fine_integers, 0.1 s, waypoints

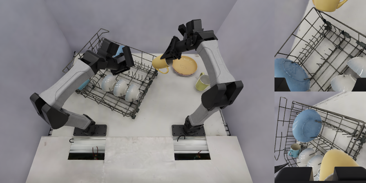R 328 -127 305, 36 67 -65, 0 -69 -72, 4. L 289 110 264, 50 -47 -73, -87 -27 -42, 36. Camera -191 10 855, 49 0 -87, 0 -100 0
32791,-12733,30504,-23070,1786,-4251,448,28881,10955,26432,21988,-18711,11437,3572

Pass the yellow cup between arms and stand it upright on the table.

32046,-15246,30725,-23542,2458,-4472,0,28189,14097,23593,24107,-17909,9027,3582
